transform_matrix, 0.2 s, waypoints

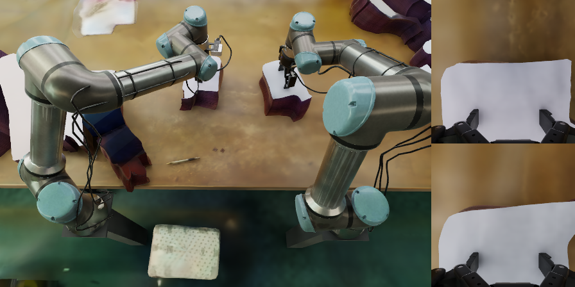R 556 -284 100, 1 1 -100, -99 -17 -1, 88. L 586 62 99, 2 -1 -100, -99 11 -2, 88. Camera -194 -20 1095, 41 2 -91, 1 -100 -1
right matrix: 0.170 -0.985 0.013 0.556 -0.985 -0.170 0.007 -0.284 -0.004 -0.014 -1.000 0.100; gripper: 0.088
left matrix: -0.111 -0.994 0.018 0.586 -0.994 0.111 -0.006 0.062 0.004 -0.019 -1.000 0.099; gripper: 0.088

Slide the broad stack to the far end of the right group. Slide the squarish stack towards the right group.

right matrix: 0.155 -0.988 0.005 0.564 -0.988 -0.155 0.005 -0.308 -0.004 -0.006 -1.000 0.097; gripper: 0.087
left matrix: -0.105 -0.994 0.010 0.578 -0.994 0.105 0.002 0.048 -0.003 -0.010 -1.000 0.096
